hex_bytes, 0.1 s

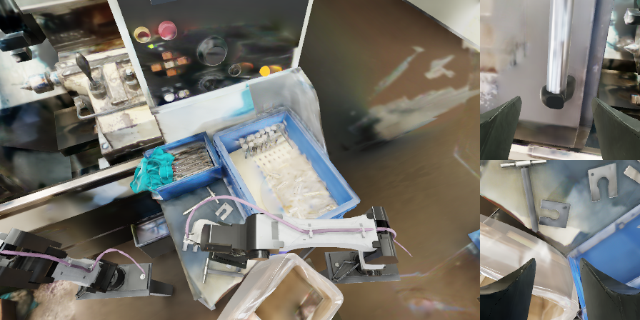R -14 799 133, -35 93 9, 21 -2 98, 46. L -782 515 291, -51 9 85, 86 7 51, 73. Camera 1068, 0 89 46, 100 0 0

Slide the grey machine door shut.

7FF7CC8848037E97F17908008008008008008002B2
